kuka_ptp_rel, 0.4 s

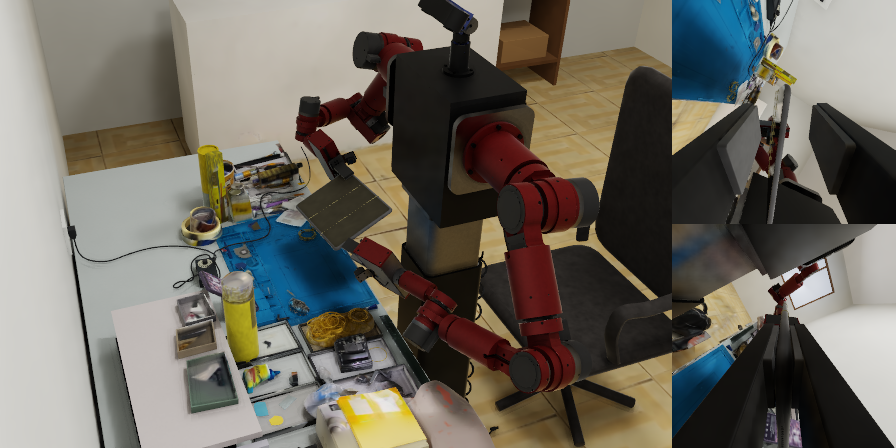R joints 105 -59 55 109 121 -56 35, 200 -157 228, -9 99 6, 41 -2 91, 7. L joints -97 -48 164 -117 127 9 93, 285 99 192, 36 -93 -8, 51 13 85, 36. Camera 834 1470 1276, -29 -77 -56, -94 35 0

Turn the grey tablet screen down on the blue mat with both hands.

R: PTP_REL {A1 -4.03, A2 -1.21, A3 -4.01, A4 -7.88, A5 7.94, A6 3.04, A7 -21.90}
R: GRIP(0.0)
L: GRIP(36.4)
